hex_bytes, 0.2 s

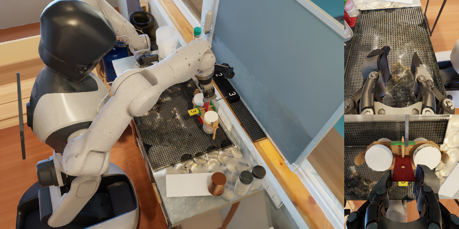R 153 862 778, 21 98 7, 35 0 -94, 36. L -96 934 907, 29 35 -89, -95 2 -30, 31. Camera 1082, 0 78 62, 100 0 0

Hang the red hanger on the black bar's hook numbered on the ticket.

83D81980D800800800FFF800800800800800800BB3
